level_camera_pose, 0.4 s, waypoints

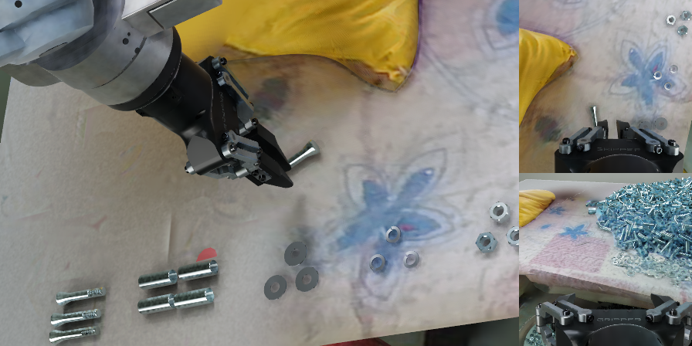R 106 600 183, -19 58 79, 98 3 21, 103. L -409 679 434, 2 100 0, 13 -1 -99, 14. Camera 710, -47 74 48, 84 54 0
R527650296481558579598503521103 L398670358502600500513499401014

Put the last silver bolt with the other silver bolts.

L397670362501600500524499403013
